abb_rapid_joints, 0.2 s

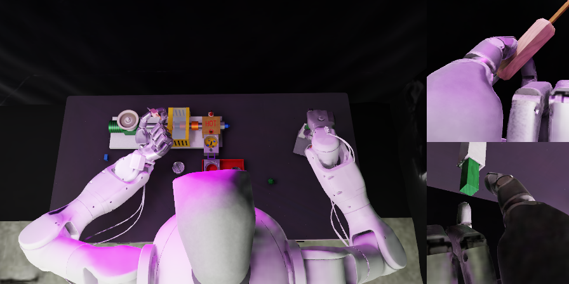R joints 18 -50 74 105 -130 31 -28, 494 -348 137, 26 -12 -96, -88 38 -28, 32, tips -50 -73 201, -47 -113 199, -28 -77 98, -6 -78 91, 12 -85 82. L joints 46 -61 20 102 69 39 -9, 468 185 338, 41 -5 91, 30 -93 -19, 13, tips -43 86 192, -44 107 193, -26 79 99, -6 81 93, 13 87 83. Camera 22 17 1262, 35 -1 -94, -3 -100 0
T_ROB_R: MoveAbsJ [17.8,-49.9,73.7,104.9,-130.0,30.6,-27.9], vmax, fine, tool0;
T_ROB_R: g_MoveTo 31.8;
T_ROB_R: Set_thumb [-50.1,-73.0,200.6];
T_ROB_R: Set_index [-47.3,-112.8,199.3];
T_ROB_R: Set_middle [-28.0,-77.2,97.9];
T_ROB_R: Set_ring [-6.4,-77.6,91.5];
T_ROB_R: Set_little [12.4,-84.5,81.8];
T_ROB_L: MoveAbsJ [46.3,-61.4,19.6,102.2,68.9,38.6,-8.9], vmax, fine, tool0;
T_ROB_L: g_MoveTo 12.6;
T_ROB_L: Set_thumb [-42.9,86.2,192.4];
T_ROB_L: Set_index [-43.8,107.5,193.0];
T_ROB_L: Set_middle [-26.3,79.1,98.8];
T_ROB_L: Set_ring [-6.1,81.5,93.2];
T_ROB_L: Set_little [12.8,86.5,83.0];

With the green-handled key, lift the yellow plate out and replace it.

T_ROB_R: MoveAbsJ [17.5,-50.1,74.2,105.8,-129.5,31.2,-28.4], vmax, fine, tool0;
T_ROB_R: g_MoveTo 34.4;
T_ROB_R: Set_thumb [-50.0,-73.3,200.5];
T_ROB_R: Set_little [12.4,-84.6,81.7];
T_ROB_L: g_MoveTo 0.0;
T_ROB_L: Set_thumb [-43.1,85.8,192.6];
T_ROB_L: Set_index [-43.6,107.0,192.8];
T_ROB_L: Set_middle [-26.2,79.1,99.0];
T_ROB_L: Set_ring [-6.0,81.4,93.3];
